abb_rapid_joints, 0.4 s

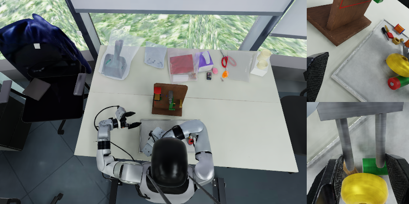R joints -95 -13 85 -20 17 59 63, 154 55 52, -11 7 -99, 61 79 -1, 45. L joints -18 49 13 5 -36 41 -72, 285 162 109, 37 -88 -29, -78 -47 42, 84. Camera -33 51 1038, 41 2 -91, 4 -100 -1
T_ROB_R: MoveAbsJ [-95.4,-13.4,84.9,-20.0,16.9,58.7,63.4], vmax, fine, tool0;
T_ROB_R: g_MoveTo 44.8;
T_ROB_L: MoveAbsJ [-18.3,49.5,12.6,4.9,-35.8,41.1,-72.4], vmax, fine, tool0;
T_ROB_L: g_MoveTo 84.0;

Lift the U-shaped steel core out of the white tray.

T_ROB_R: MoveAbsJ [-96.2,-13.3,84.2,-19.6,17.1,58.5,64.0], vmax, fine, tool0;
T_ROB_R: g_MoveTo 30.3;
